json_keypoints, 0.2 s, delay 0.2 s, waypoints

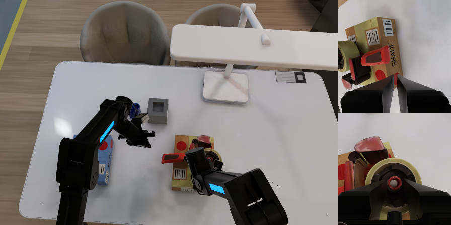R 401 -164 148, 57 -25 -78, -37 -93 2, 24. L 443 70 170, -16 -55 -82, 20 79 -58, 0. Camera 67 -26 1104, 49 2 -87, 3 -100 -1
{"right": {"points": [332.1, -134.1, 241.4, 409.1, -143.5, 147.2, 393.0, -183.9, 148.1]}, "left": {"points": [461.7, 136.8, 268.3, 444.5, 78.4, 164.4, 440.5, 62.6, 175.9]}}

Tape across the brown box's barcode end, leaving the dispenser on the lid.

{"right": {"points": [330.7, -125.5, 327.2, 401.0, -146.2, 231.7, 391.6, -164.6, 231.0]}, "left": {"points": [462.1, 137.2, 268.0, 444.9, 78.7, 164.2, 441.0, 62.8, 175.7]}}
